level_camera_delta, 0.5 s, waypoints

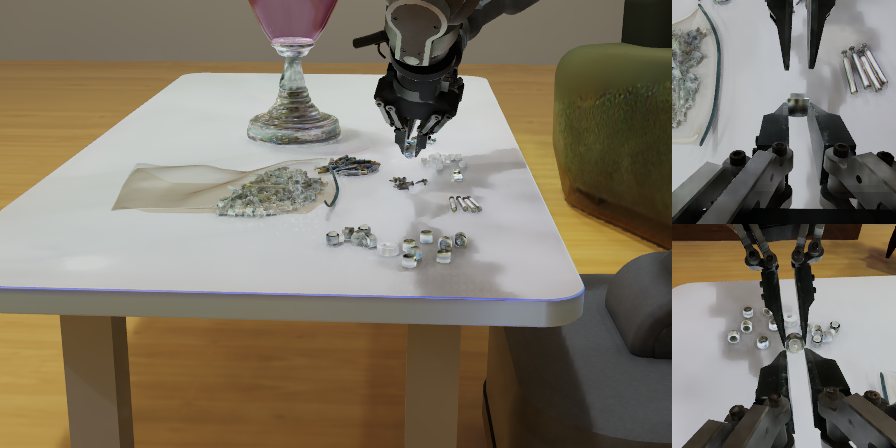R 97 264 1222, -21 43 -88, -97 -15 16, 13. L 89 275 1188, 0 72 69, 97 17 -17, 14. Camera 365, 0 30 96, 100 0 0

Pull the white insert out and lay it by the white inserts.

R500507491500500500499 L503499502501500499486
